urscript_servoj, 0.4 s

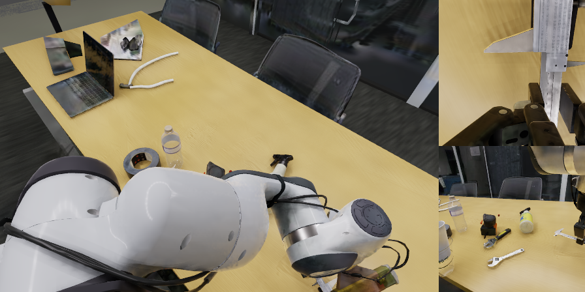R joints 3 10 -27 -124 9 134 -101, 518 -213 58, 3 2 -100, -94 33 -3, 16. Camera 182 -212 805, 43 51 -75, 76 -65 0
servoj([0.0604, 0.1660, -0.4708, -2.1675, 0.1554, 2.3420, -1.7543])
rq_move(206)

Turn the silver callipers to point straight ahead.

servoj([0.1249, 0.1989, -0.5363, -2.1316, 0.1416, 2.3205, -0.8705])
rq_move(253)
